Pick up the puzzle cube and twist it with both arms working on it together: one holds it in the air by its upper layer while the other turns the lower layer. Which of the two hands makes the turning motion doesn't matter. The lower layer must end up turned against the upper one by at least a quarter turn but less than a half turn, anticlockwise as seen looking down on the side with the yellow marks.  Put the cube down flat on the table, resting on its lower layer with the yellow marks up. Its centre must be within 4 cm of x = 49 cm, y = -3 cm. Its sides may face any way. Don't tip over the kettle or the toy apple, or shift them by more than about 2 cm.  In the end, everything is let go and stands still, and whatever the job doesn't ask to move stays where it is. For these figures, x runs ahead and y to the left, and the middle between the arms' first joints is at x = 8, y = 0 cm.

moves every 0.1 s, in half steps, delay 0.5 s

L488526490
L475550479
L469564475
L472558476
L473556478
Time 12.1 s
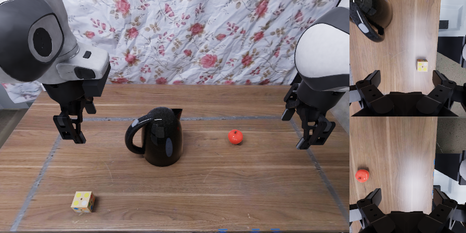C547 R571600321500600498499498400085e569515204 L446597323500600502500502400085e444516203

L473558478498502501500
L473560480
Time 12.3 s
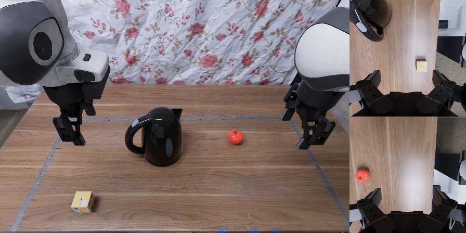C547 R571600321500600498499498400085e569515204 L445600322500600502500502400085e444516202

L476560481
L475560484
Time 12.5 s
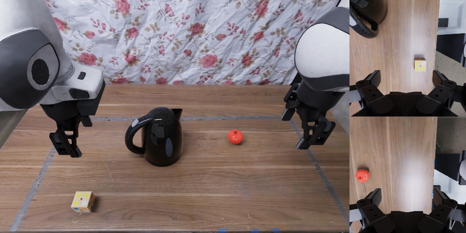C547 R571600321500600498499498400085e569515204 L441606319500600502500502400085e444517201

L474562482
L477562483
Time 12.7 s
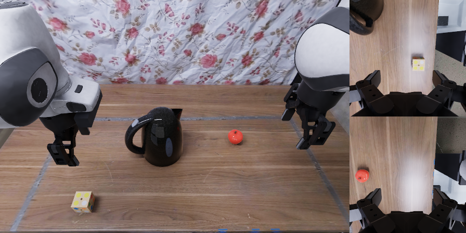C547 R571600321500600498499498400085e569515204 L439612317500600502500502400085e444517200

L479564484
L481564488
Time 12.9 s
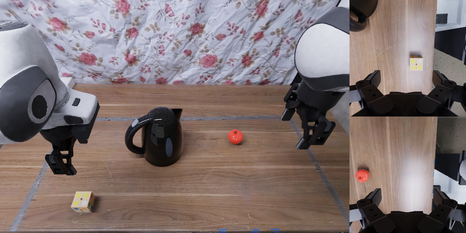C547 R571600321500600498499498400085e569515204 L436618314500600501499501400085e445517201

L481564490
L483560489498502501500
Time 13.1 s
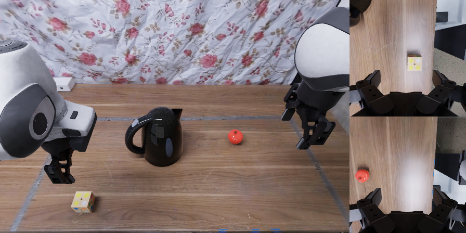C547 R571600321500600498499498400085e569515204 L434625312500600501499501400085e445516202

L490538495
L497528499e359524493
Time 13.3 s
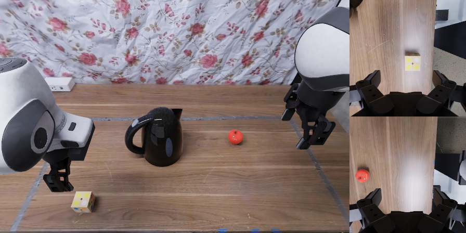C547 R571600321500600498499498400085e569515204 L432631310500600501499501400085e445515204

L497528497e385524494
L495536493e425512515
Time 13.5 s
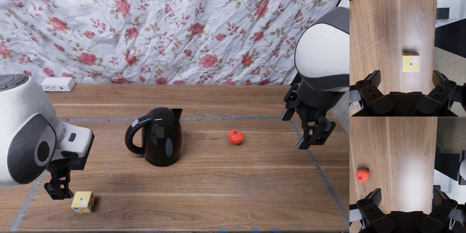C547 R571600321500600498499498400085e569515204 L430638309500600501499501400085e444513209

L497532497
L496520501
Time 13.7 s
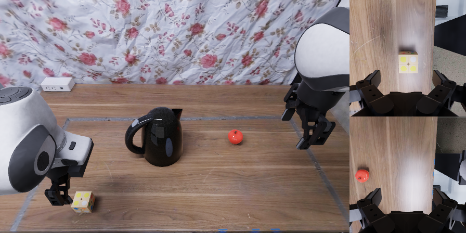C547 R571600321500600498499498400085e569515204 L428644308500600499498499400085e439512214

L496516500
L497514499
